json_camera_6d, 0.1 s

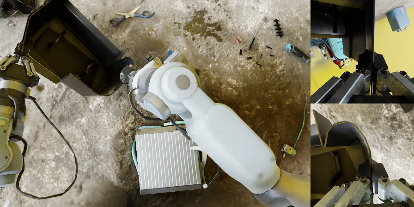R -99 -71 686, -46 -14 88, 57 71 41, 4. L -313 -154 553, -3 -90 42, -86 -19 -47, 3. Camera 878, 11 -14 -98
{"right": {"position": [-0.099, -0.071, 0.686], "rotation": [0.679, -0.690, 0.250, 0.571, 0.711, 0.411], "gripper": 0.004}, "left": {"position": [-0.313, -0.154, 0.553], "rotation": [-0.508, 0.380, 0.773, -0.861, -0.191, -0.471], "gripper": 0.003}}

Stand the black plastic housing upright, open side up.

{"right": {"position": [-0.099, -0.070, 0.686], "rotation": [0.680, -0.689, 0.251, 0.571, 0.712, 0.408], "gripper": 0.000}, "left": {"position": [-0.312, -0.154, 0.552], "rotation": [-0.508, 0.378, 0.774, -0.861, -0.193, -0.471], "gripper": 0.041}}
